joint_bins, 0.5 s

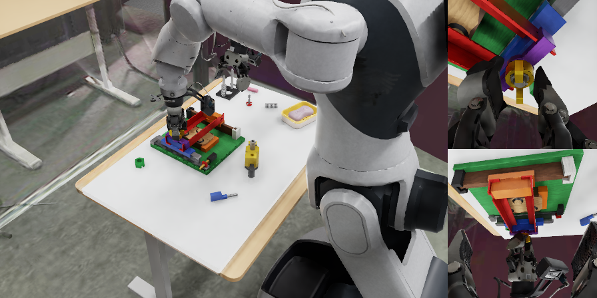R joints 33 -100 -101 -88 -164 29 27, 436 -152 165, 5 37 -93, -99 15 1, 108. L joints -10 -101 71 -51 56 -39 19, 475 81 95, 0 2 -100, -60 80 2, 28. Camera -219 846 883, 43 -64 -64, -83 -56 0

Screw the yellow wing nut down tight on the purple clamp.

128 128 128 128 128 128 128 230 129 128 127 128 179 145 156 0
